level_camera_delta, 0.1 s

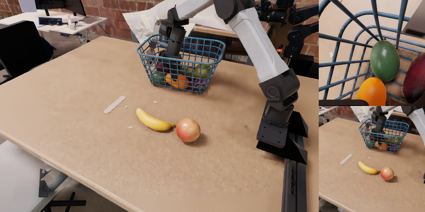R 64 460 775, -29 93 -22, 6 25 97, 70. Camera 515, -1 63 78, 100 2 0

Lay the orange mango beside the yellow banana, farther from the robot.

R500500500500500500460
